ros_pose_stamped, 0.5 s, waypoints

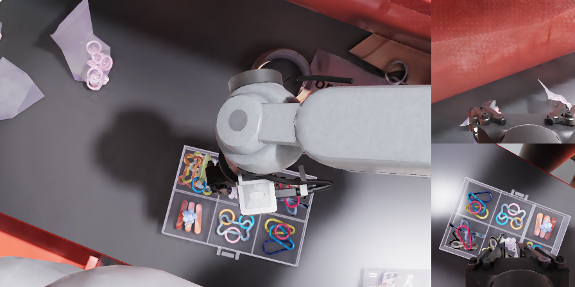R 259 11 37, -9 2 -100, -48 87 6, 21. L 300 454 204, 75 -29 -59, -40 -92 -5, 89. Camera 118 -14 1052, 19 7 -98, 36 -93 0
right_pose: {position: {x: 0.2587, y: 0.0108, z: 0.0373}, orientation: {x: 0.250, y: -0.967, z: -0.022, w: 0.042}}
right_gripper: {position: 0.0213}
left_pose: {position: {x: 0.2996, y: 0.4537, z: 0.2043}, orientation: {x: 0.872, y: -0.192, z: 0.445, w: 0.071}}
left_gripper: {position: 0.0894}

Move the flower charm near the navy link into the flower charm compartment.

right_pose: {position: {x: 0.2592, y: 0.0132, z: 0.0301}, orientation: {x: 0.248, y: -0.968, z: -0.024, w: 0.044}}
right_gripper: {position: 0.0110}
